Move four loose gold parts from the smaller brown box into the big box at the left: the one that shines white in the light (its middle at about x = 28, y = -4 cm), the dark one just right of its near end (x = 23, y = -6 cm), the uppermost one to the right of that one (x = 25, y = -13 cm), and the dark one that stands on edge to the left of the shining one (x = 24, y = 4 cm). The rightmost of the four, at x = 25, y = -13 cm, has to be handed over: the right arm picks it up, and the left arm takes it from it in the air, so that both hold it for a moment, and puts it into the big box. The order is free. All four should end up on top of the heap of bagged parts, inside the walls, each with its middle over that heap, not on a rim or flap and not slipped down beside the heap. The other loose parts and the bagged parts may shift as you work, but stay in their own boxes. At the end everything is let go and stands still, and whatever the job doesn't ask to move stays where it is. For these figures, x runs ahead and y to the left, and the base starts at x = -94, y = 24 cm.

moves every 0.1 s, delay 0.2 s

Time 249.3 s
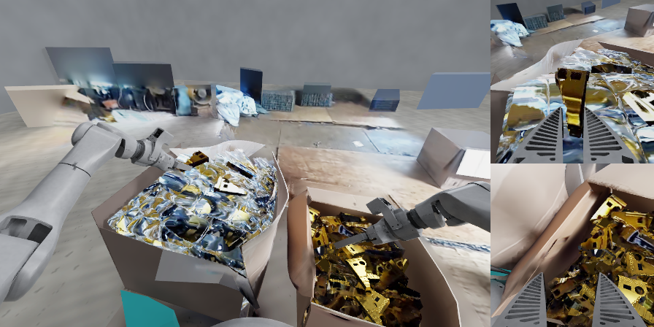C531 R592656375454583531587534536093e617577270 L438604435535564568582514445035e400561295 E500530

R516531485495515499500 L487505509497491498490
R510528484495512499500 L490504506497493499490
R507529482494512499500 L489505507497493498490
R510529485495514498500 L485509509497491498490
R504525485496510499500e494510489 L488507507498493499490
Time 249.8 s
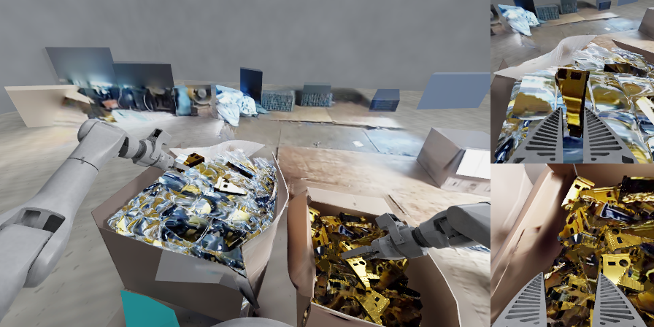C531 R602669371465587535594533512093e613584266 L433608438529567568589507455035e403560298 E500530

R499522485497505501500e501503489 L492507504
R508519489499503499500 L490508503
R507518490499502499500 L490507504
R503514492499502500500 L491506503
R503512494 L493505502
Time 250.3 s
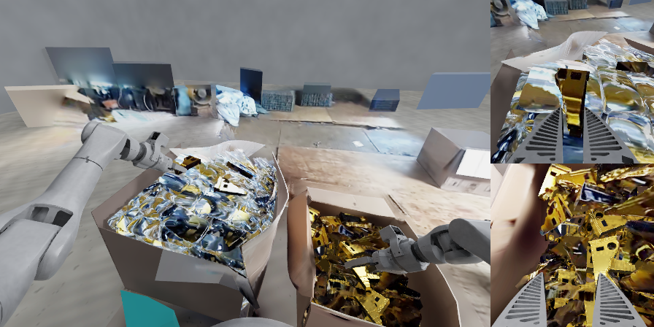C531 R606679366472589536595531498093e611588262 L428612440525569568592504461035e405560300 E500530

R503510495e505497495 L494504502
R502509495499501500500e506496496 L494504502
R506505496 L494504501
R503505497 L494504501
R502507496500501500500 L494504501500499500490
